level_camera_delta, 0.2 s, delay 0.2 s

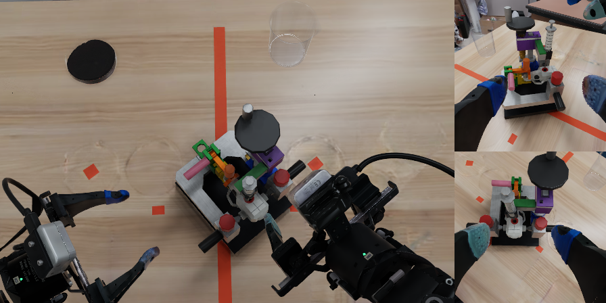R 74 594 130, -47 62 62, 76 -6 65, 60. L -103 611 107, 86 12 49, 50 -1 -87, 69. Camera 816, 0 95 30, 100 0 0

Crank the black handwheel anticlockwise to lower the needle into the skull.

R490464528478496481472 L500500500500500500501
